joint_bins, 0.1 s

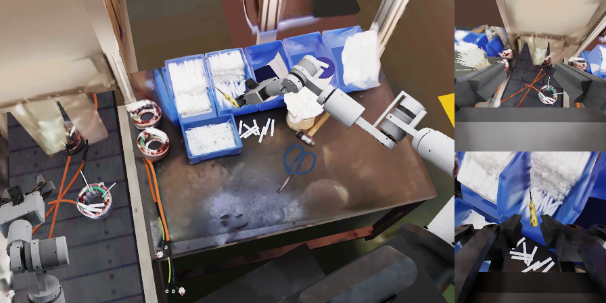R joints 141 -76 -106 -49 27 62 8, 803 -244 128, 51 16 -85, 24 -97 -4, 30. L joints 60 83 -91 -117 1 97 -17, 700 477 388, 76 0 -65, -3 -100 -3, 74. Torso joints 50. Base. Camera 108 181 1506, 35 -18 -92, -46 -89 0

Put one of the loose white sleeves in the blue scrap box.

129 125 133 133 123 135 145 113 128 128 128 128 128 128 128 255 128 128 128 128
